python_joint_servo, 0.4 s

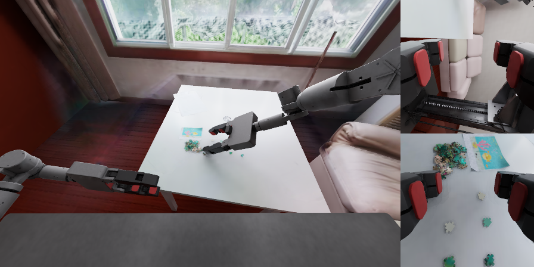R joints 15 94 86 63 -105 -46 49, 643 -58 35, 31 64 -70, 94 -30 13, 106. L joints -84 -57 86 -99 -112 93 -1, 348 182 104, -6 -98 -19, -10 -19 98, 106. Torso joints 474. Base. Camera 139 -1 665, 67 0 -75, 0 -100 0
right.servo_j([0.260, 1.641, 1.496, 1.102, -1.826, -0.795, 0.862])
right.gripper.move(0.106)
left.servo_j([-1.466, -0.989, 1.503, -1.729, -1.961, 1.618, -0.019])
left.gripper.move(0.106)
torso.move(0.474)
base.move(0.000, 0.000, 0.000)

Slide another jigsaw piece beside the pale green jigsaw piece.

right.servo_j([0.233, 1.627, 1.474, 1.027, -1.861, -0.830, 0.915])
left.servo_j([-1.386, -1.021, 1.504, -1.680, -1.957, 1.622, -0.024])
base.move(0.000, 0.000, 0.002)
